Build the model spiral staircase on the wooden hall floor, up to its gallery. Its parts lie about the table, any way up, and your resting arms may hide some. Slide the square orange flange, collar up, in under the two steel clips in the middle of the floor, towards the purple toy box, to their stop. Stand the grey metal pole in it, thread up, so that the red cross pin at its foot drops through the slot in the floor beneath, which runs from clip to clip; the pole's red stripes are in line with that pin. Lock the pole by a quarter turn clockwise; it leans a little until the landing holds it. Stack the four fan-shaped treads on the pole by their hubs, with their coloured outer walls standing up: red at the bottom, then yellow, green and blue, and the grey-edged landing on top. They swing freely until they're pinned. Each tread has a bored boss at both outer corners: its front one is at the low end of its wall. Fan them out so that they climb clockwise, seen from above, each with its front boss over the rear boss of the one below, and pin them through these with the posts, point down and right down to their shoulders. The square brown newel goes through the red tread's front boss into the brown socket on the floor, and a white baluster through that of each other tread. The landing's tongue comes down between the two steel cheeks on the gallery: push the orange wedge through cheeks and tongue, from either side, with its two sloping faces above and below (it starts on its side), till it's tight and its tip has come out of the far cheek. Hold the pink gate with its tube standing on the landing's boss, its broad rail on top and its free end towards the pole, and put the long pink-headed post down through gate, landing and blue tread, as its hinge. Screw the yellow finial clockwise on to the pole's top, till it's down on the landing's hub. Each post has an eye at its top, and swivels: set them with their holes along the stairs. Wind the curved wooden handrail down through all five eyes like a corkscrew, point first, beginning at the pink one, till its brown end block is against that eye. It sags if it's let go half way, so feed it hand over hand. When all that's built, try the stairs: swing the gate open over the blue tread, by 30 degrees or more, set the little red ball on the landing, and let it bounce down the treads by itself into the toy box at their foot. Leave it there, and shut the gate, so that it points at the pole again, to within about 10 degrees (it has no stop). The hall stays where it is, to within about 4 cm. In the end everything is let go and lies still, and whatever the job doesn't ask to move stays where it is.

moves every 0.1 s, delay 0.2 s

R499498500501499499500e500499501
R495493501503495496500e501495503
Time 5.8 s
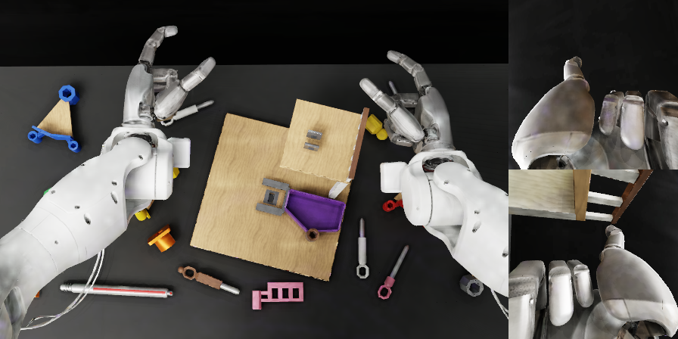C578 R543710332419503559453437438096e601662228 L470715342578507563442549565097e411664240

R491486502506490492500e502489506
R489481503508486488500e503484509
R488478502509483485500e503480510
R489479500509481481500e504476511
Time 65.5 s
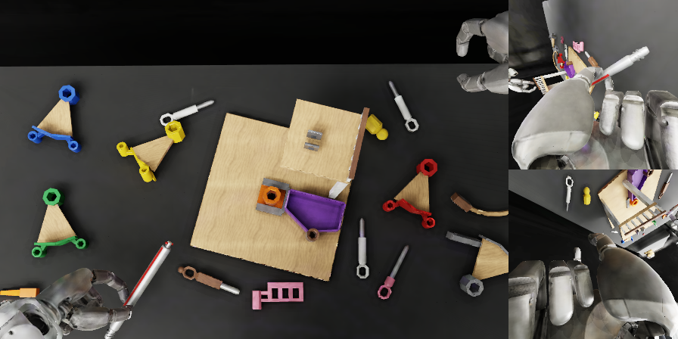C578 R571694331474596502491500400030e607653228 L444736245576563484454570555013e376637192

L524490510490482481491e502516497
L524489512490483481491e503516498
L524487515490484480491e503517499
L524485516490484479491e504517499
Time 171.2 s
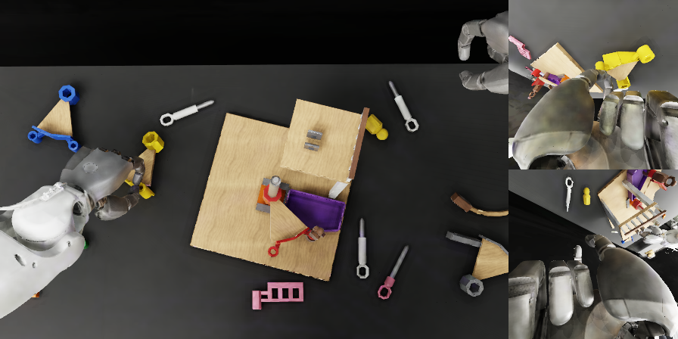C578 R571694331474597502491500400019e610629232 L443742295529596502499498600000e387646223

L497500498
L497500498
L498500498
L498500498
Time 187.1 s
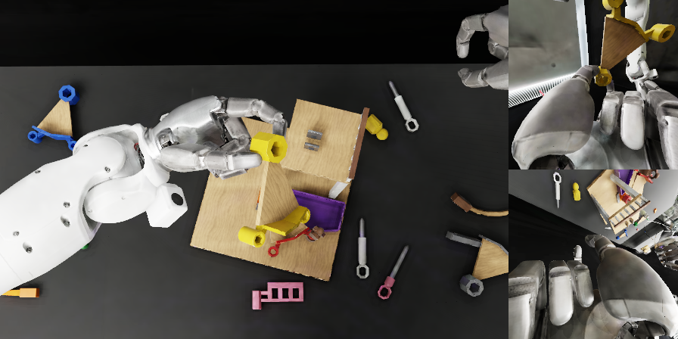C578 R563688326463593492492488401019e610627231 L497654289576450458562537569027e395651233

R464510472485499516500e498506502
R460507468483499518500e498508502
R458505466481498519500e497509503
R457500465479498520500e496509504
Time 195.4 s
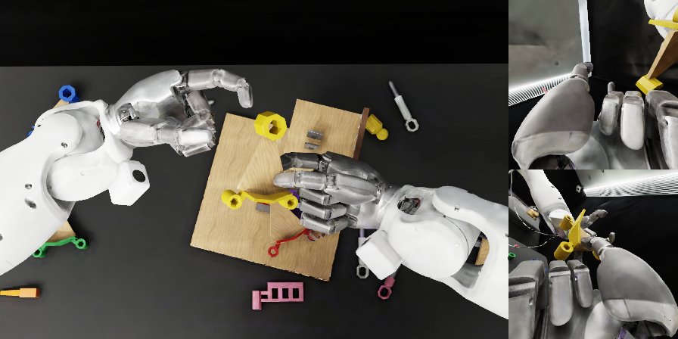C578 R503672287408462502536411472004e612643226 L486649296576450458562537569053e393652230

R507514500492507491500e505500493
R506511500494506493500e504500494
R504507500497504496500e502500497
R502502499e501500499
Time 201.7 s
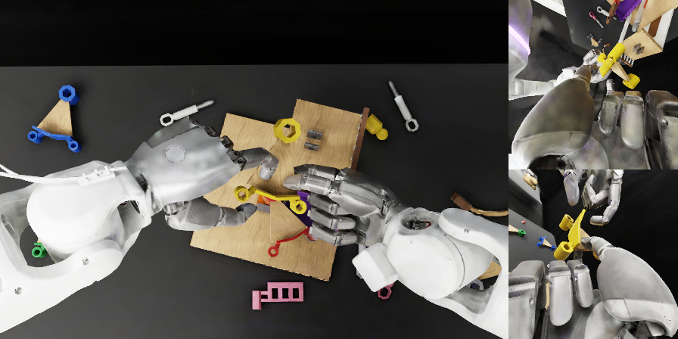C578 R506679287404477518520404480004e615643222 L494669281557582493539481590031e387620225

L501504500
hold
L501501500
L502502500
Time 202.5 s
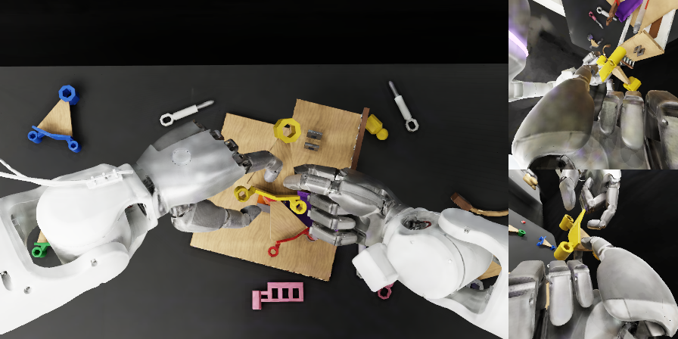C578 R506679287404477518520404480004e615643222 L495671280557582493539481590031e387621227

L502503501
L501502501501500500471
L500501500501500500471
hold
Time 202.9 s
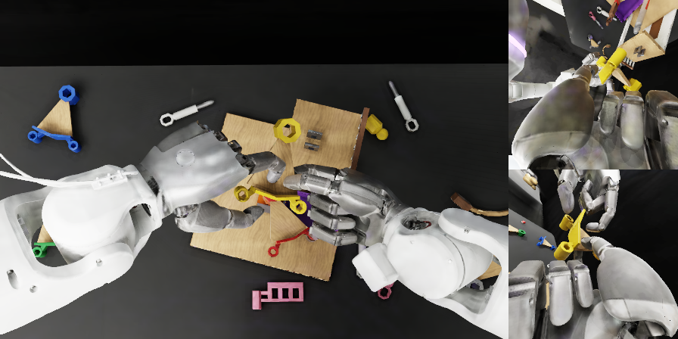C578 R506679287404477518520404480004e615643222 L496672281557582493539480590004e388621227

hold
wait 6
R500500500500500500514
R500500500500500500509
R501501500500500500518
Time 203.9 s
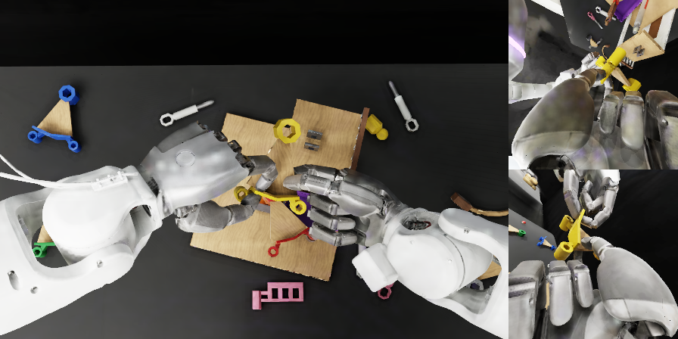C578 R506679287404477518520404480005e615643222 L496672281557582494539480590002e388621227

R502501500500500500517
R502500500500500500514
R501501499500499500508
R506502498
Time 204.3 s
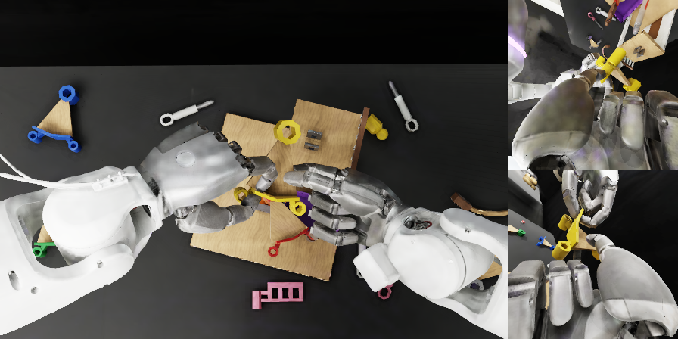C578 R507679287405476518520404480028e616642221 L496673280557582494539480590002e388621227

R512503498
R512504498
R511501497
R510497497
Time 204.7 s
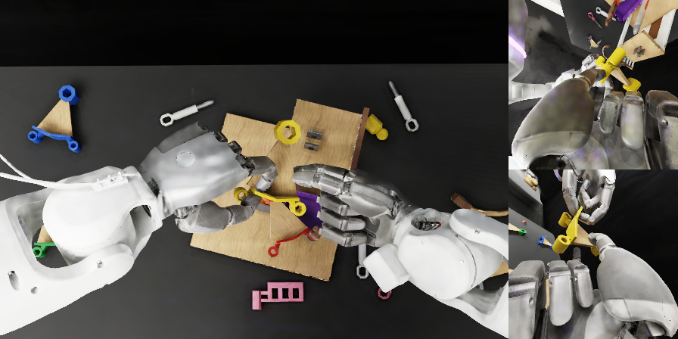C578 R511680286404476518520404480029e617641219 L496673280557582494539480590002e388621227

R509497498
R509497498
R508497498
R507498499
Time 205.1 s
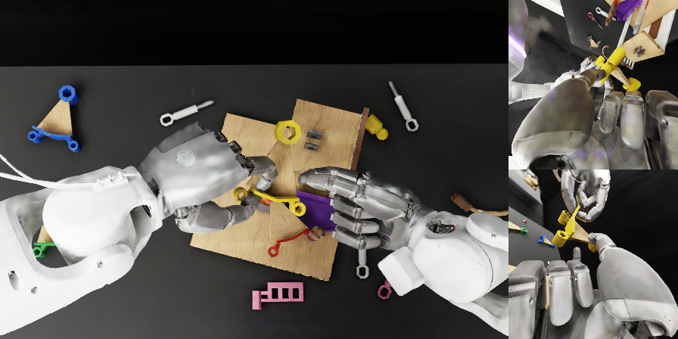C578 R515679285404476518520404480029e619640216 L496673280557582494539480590002e388621227

R506498499
R504498499
R507489498
R511478498
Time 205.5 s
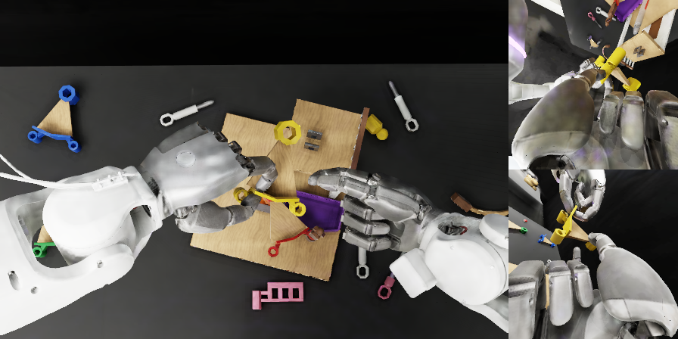C578 R517677285404476517520404480029e621638213 L496673280557582494539480590002e388621227

R507486499
R502497500
hold
hold
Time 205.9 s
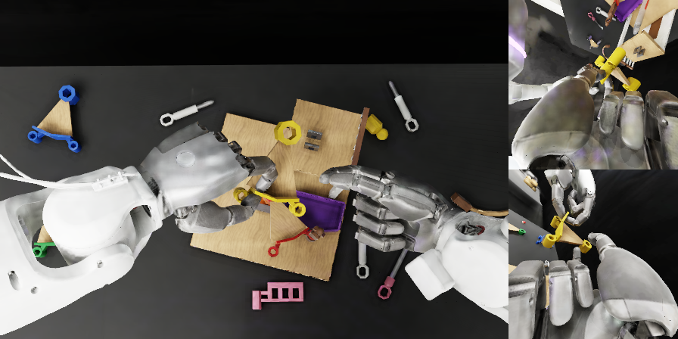C578 R520672284404476517520404479029e622636211 L496673280557582494539480590002e388621227

R500501500e500500500
R501501503503500499500e499500501
R503502507507499496500e499500503
R504502510509498494500e498500504
R505503513511498493500e498500505
R507504515514497492500e497500507
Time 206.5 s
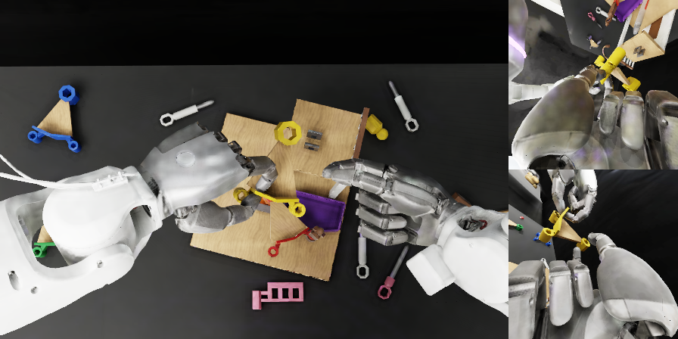C578 R521673287403480514515405471029e621636212 L496673280557582494539480590002e388621227

R508504517517496490500e497499507
R509505518518496488500e496499508
R509507519518495487500e496499509
R510508520519494485500e495499510
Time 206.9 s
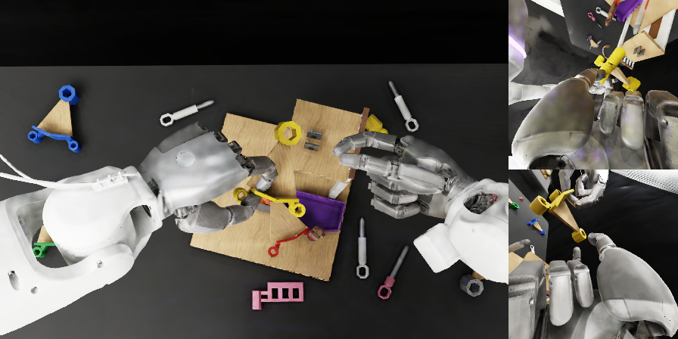C578 R525675295400493506503414449029e620635215 L496673280557582494539480590002e388621227

R512509520520493484500e495498510
R514511520519492483500e495498510
R515512520519492481500e494497511
R517513521518491480500e494497511
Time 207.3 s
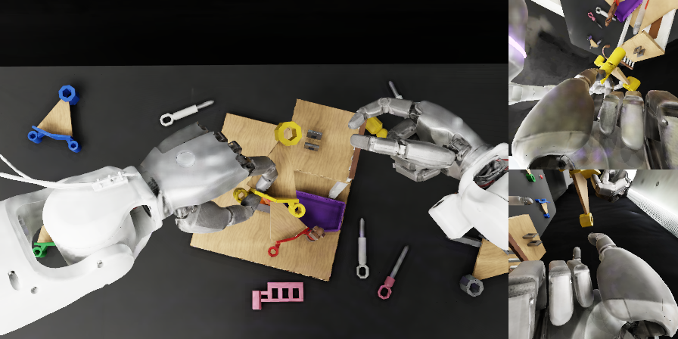C578 R530679303402518497490434426029e618635219 L496673280557582494539480590002e388621227

R520514521517491479500e494497511
R522515521516491478500e494496511
R524514521514491477500e494496511
R526514521513492478500e494496510
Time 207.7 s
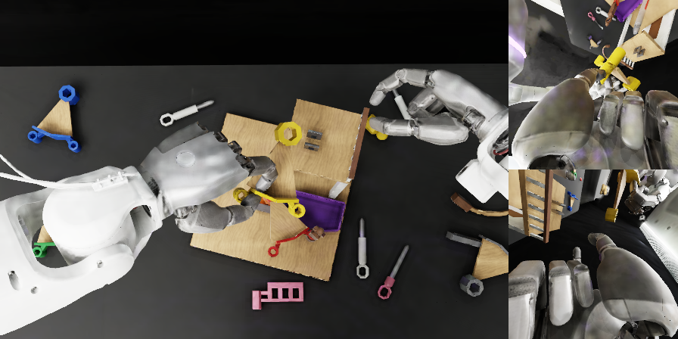C578 R541686314417555493483464408029e615633224 L496673280557582494539480590002e388621227

R528513521512492478500e494496510
R530511519510493478500e494495509
R530509518508494479500e494495508
R530507518507495480500e494496508
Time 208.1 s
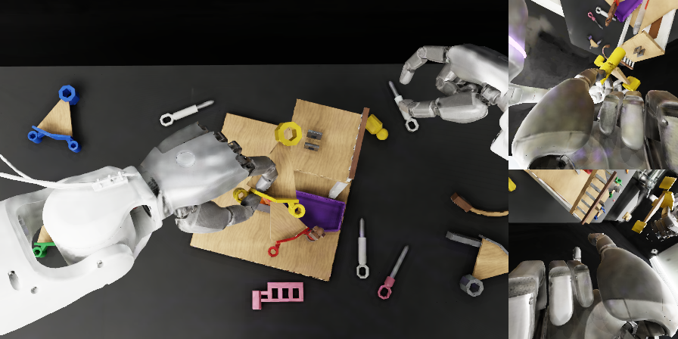C578 R552691321438578496485483403029e613632228 L496673280557582494539480590002e388621227

R528506516506495482500e495496507
R526504513504496484500e495496506
R523502511503497487500e496497505
R519501509503498489500e497498504
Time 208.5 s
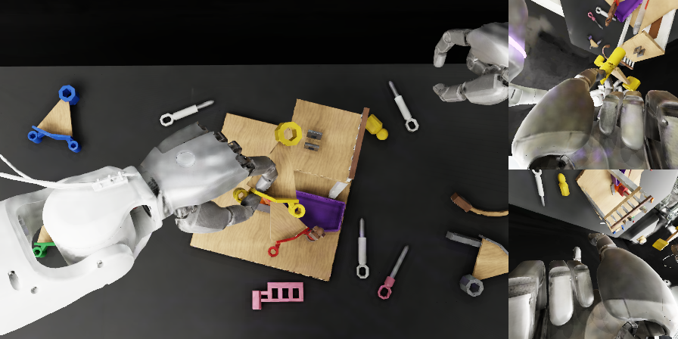C578 R564694328463593500489495401029e611630231 L496673280557582494539480590002e388621227

R513501506502499492500e498498503
R507500504501499496500e498499502
R502500502e499500501
hold
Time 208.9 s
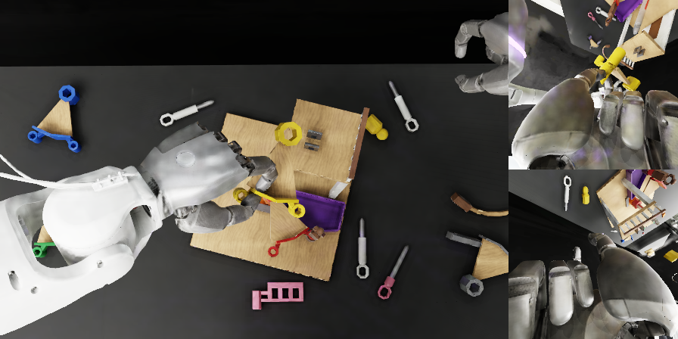C578 R571694331474596502491500400029e610629232 L496673280557582494539480590002e388621227

hold
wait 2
L499504500498501499500e500503501
L497517498494504497500e500509502
L493531494489507495500e501516504
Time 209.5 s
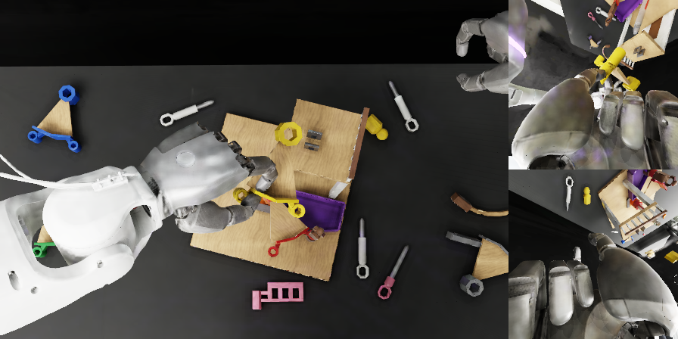C578 R570694331474597502491500400029e610629232 L495674280558581490540482590002e388623228

L490538490486508493500e501520504
L488540486486508493500e501521503
L488534486489506494500e501518502
L492521490493504496500e500511501
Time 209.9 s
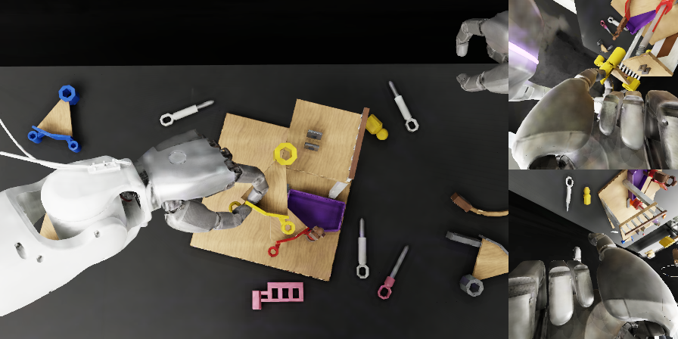C578 R570694331474597502491500400029e610629232 L491690276563571469549494587002e388629229

L497508496497502498500e500504500
hold
hold
hold
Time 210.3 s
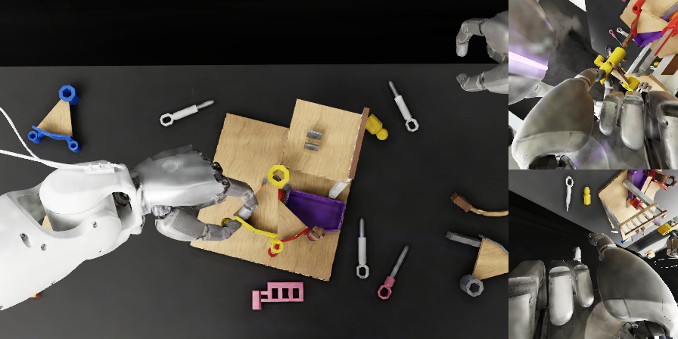C578 R570694331474597502491500400029e610629232 L490694274564568464552496586002e389632229

hold
L500502500500499501500
L500503500
L500503500499499500500
L499504500
L499504500499499501500
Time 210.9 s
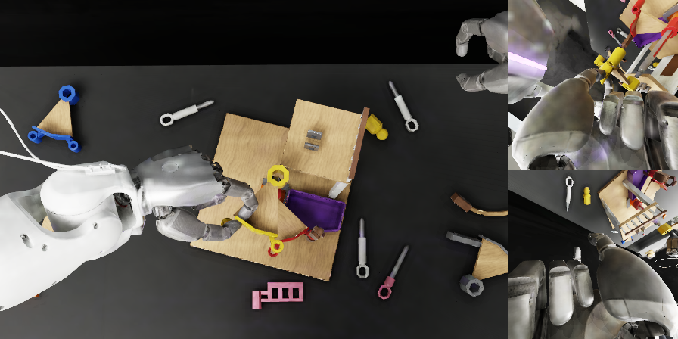C578 R570694331474597502491500400029e610629232 L490695274564568464551497586002e389632230

L500504500
L500504500
L500504500499499501500
L500503500
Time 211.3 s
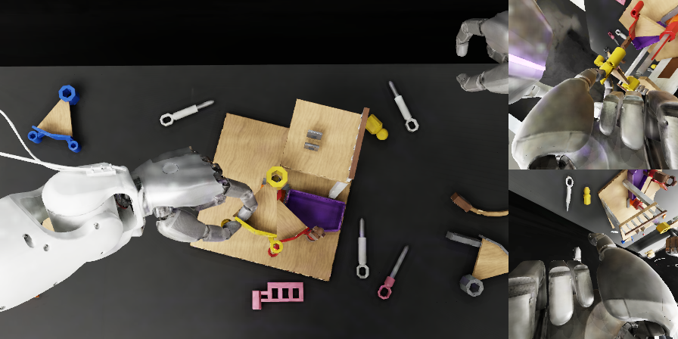C578 R570694331474597502491500400029e610629232 L489696274564568464550499587002e389633230

L500503500
L500503500
L500504500499500501500
L500504500
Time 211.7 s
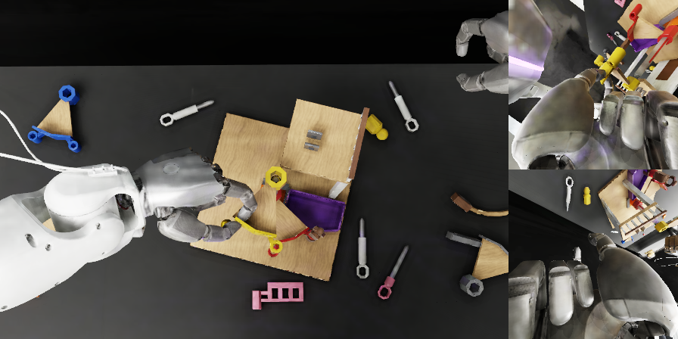C578 R570694331474597502491500400029e610629232 L489698274563569464549500587002e389633230

L499504500498500501500
L499504500
L500503499
L500503500499500501500
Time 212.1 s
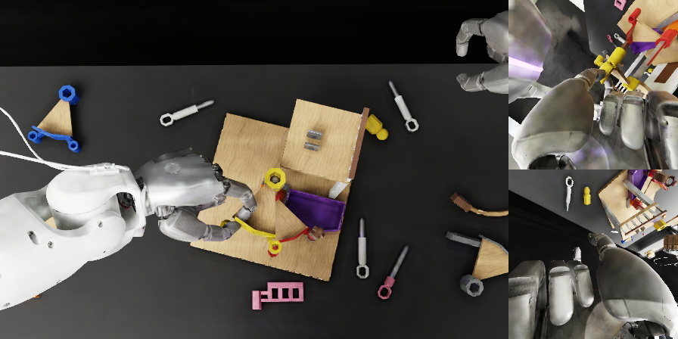C578 R570694331474597502491500400029e610629232 L489699274563569463549502587002e390633231

L500504500
L500504500499500501500
L500504500
L500504500498499501500
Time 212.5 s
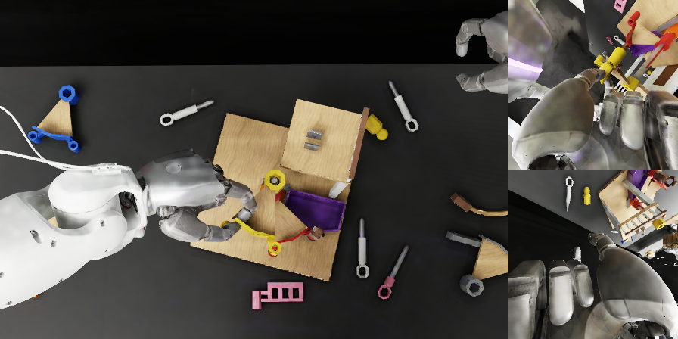C578 R570694331474597502491500400030e610629232 L489701274562569462549504587002e390634232

L499504500
L499505500
L500503500
hold
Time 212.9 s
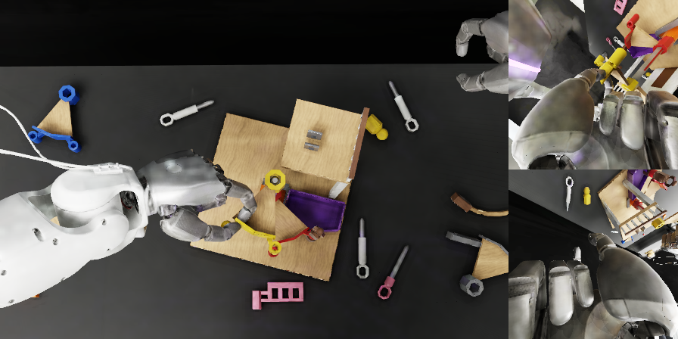C578 R570694331474597502491500400030e610629232 L489702275562569461548506587002e391634232

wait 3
L500505499
L500509499
L500509500499501501500
L500509500
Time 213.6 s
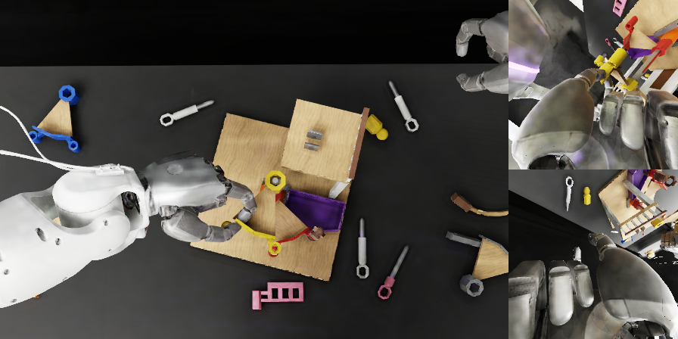C578 R570694331474597502491500400030e610629232 L489705274561569461549506587002e391635233

L500509499
L500506499
L500506499
L500509499
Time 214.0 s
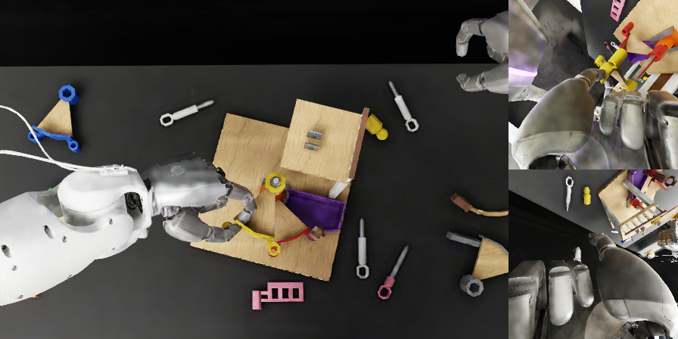C578 R570694331474597502491500400030e610629232 L489707274561569460549507587002e392636234

L500510499
L500509499
L500509499
L500509499
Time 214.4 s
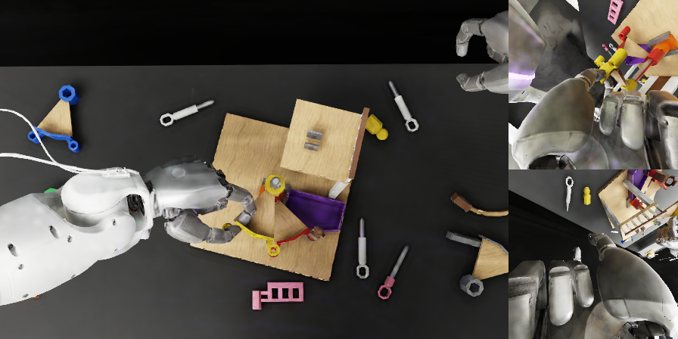C578 R570694331474597502491500400030e610629232 L489711274561569460549507587002e393637235

L500509499
L500509499
L500509499
L501507499
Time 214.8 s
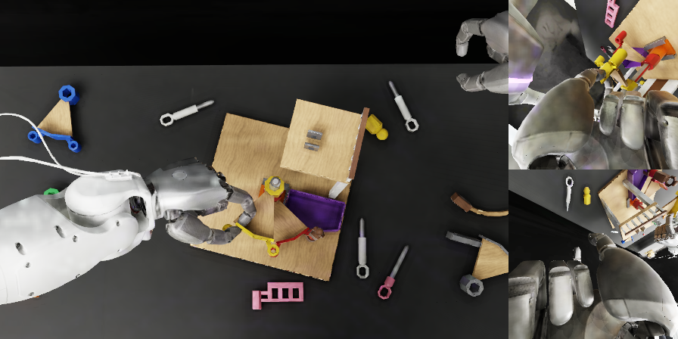C578 R570694331474597502491500400030e610629232 L489715274561569460549507587002e395639236

L501507499
L500508499e501509499
L500509499e501509499
L500509499
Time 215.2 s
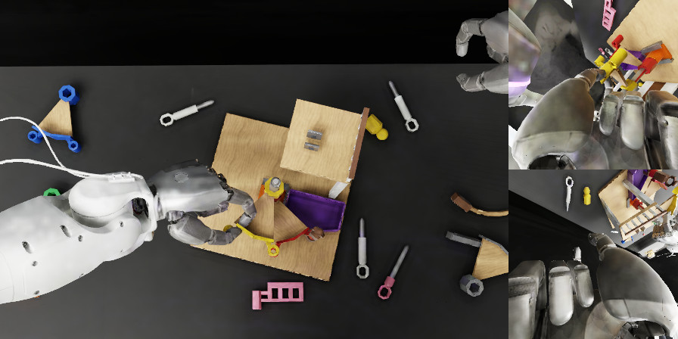C578 R570694331474597502491500400030e610629232 L489718274561569461549507587002e396641237

L500507499
L500507499
L500507499
L500506499
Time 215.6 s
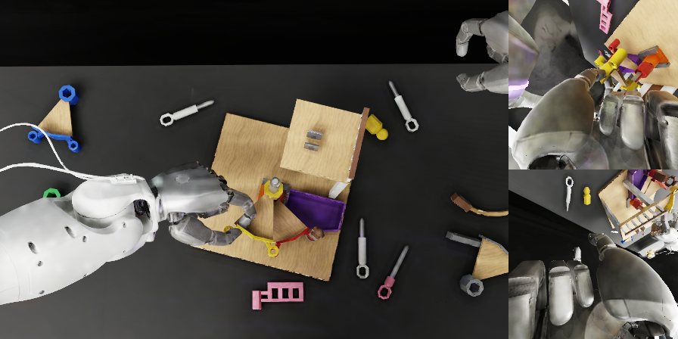C578 R570694331474597502491500400030e610629232 L489722274561569460549507587002e396643237

L500505499
L500505499
L500504499
L500502499
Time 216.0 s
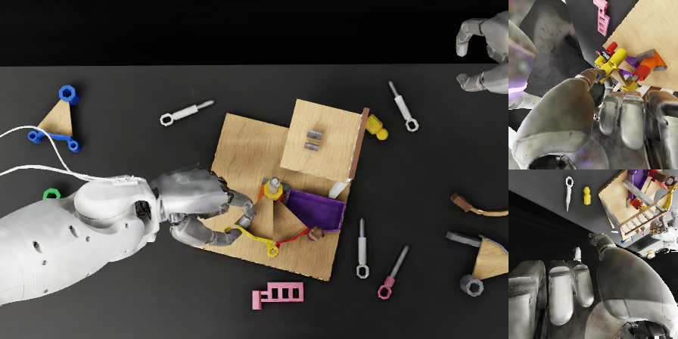C578 R570694331474597502491500400030e610629232 L489724274561569460549507587002e397645238

L500503499
L500504499501501499500
L500504499e499507497
L501503499e499507496
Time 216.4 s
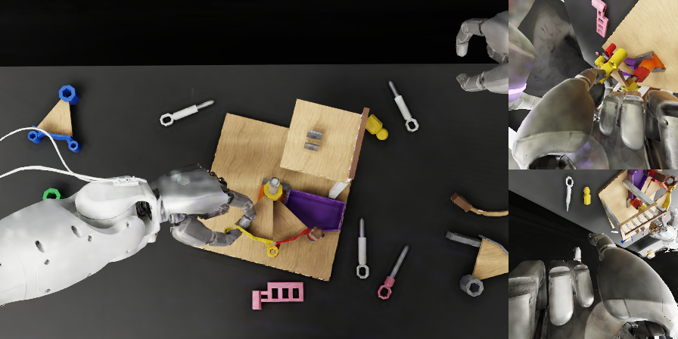C578 R570694331474597502491500400030e610629232 L489725274561569461549506587002e397646238

L500504498
L500504499501500499500
L500504499
L500503499
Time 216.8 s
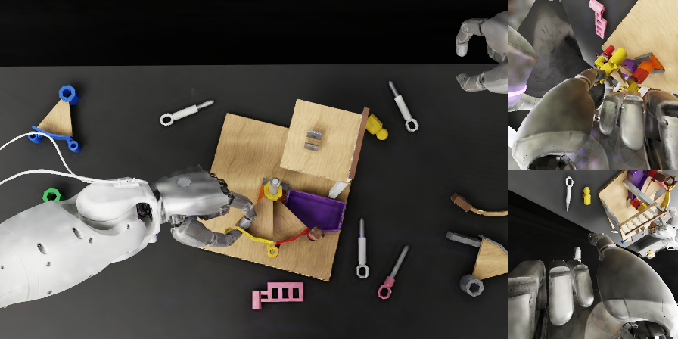C578 R570694331474597502491500400030e610629232 L489727274562569461549505587002e397648237

L500503499
L500503499
L500502499
hold
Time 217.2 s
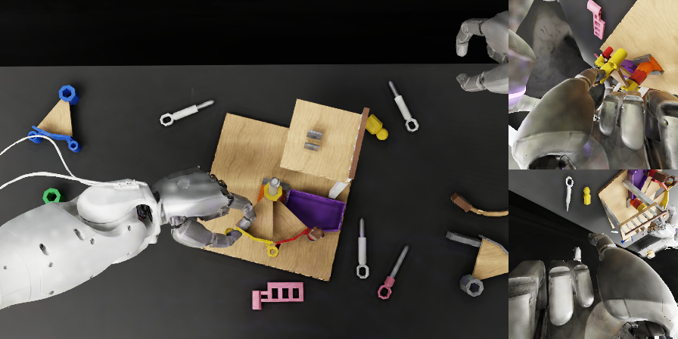C578 R570694331474597502491500400030e610629232 L489728274562569462549504587002e398648237

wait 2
L500500500501500500514
L500500500501500500507
L499499500500500500512
L499498501500500500511
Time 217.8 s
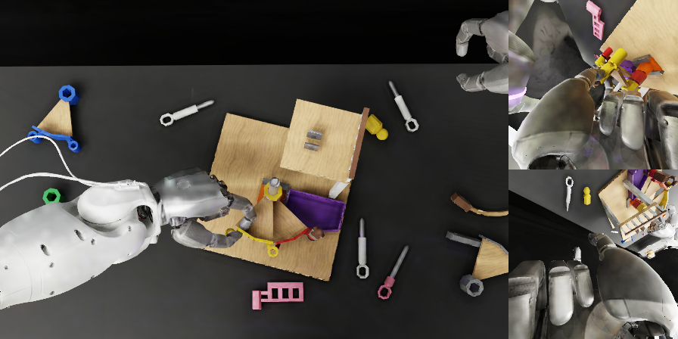C578 R570694331474597502491500400030e610629232 L489729274562569462550504587009e398649237

L499498502500500500508
L499498502
L493492505
L488486508
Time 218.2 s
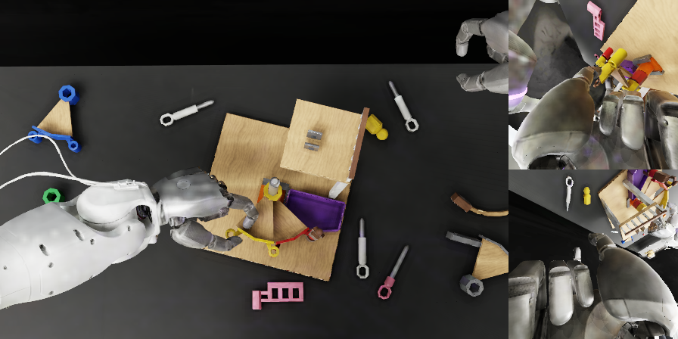C578 R570694331474597502491500400030e610629232 L489728274561569461550504587017e397647236

L485475511
L483466513
L487470511e487490487
L492476507e490495489
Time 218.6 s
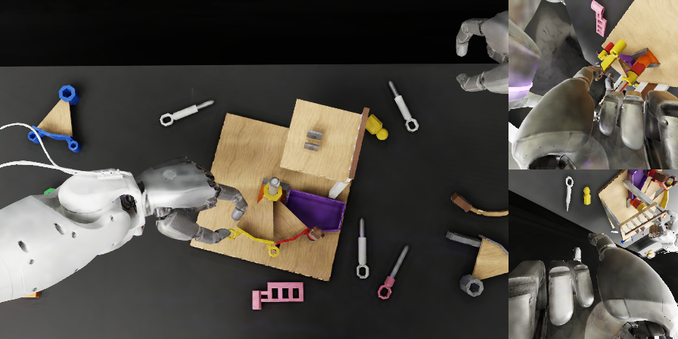C578 R570694331474597502491500400030e610629232 L482717278561569461550504586017e393644233

L495489503
L499497502
hold
hold
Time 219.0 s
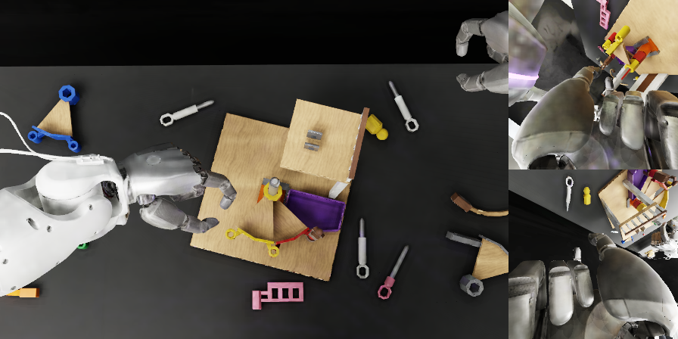C578 R570694331474597502491500400030e610629232 L480712280562569461550504587017e391642231

L498502506500498500500e501501501
L495510519499493502500e504504505
L491519536498488505500e509508510
L487526549498483507500e514512513
L483532556497479508500e518516515
